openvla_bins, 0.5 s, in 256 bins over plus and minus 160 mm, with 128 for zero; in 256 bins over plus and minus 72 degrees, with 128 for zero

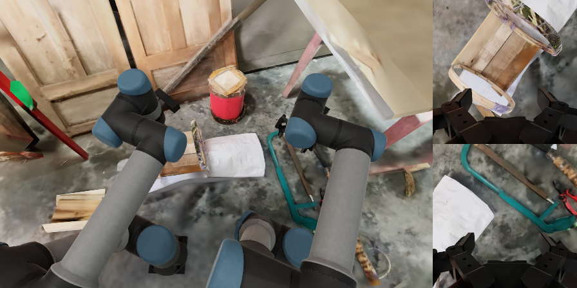R 267 -4 905, 2 51 86, 73 57 -36, 85. L -186 -25 888, 7 45 89, 73 59 -35, 85. Camera 1087, -2 -53 -85

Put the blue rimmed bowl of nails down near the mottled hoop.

138 122 170 125 129 106 89 128 128 128 128 128 128 255
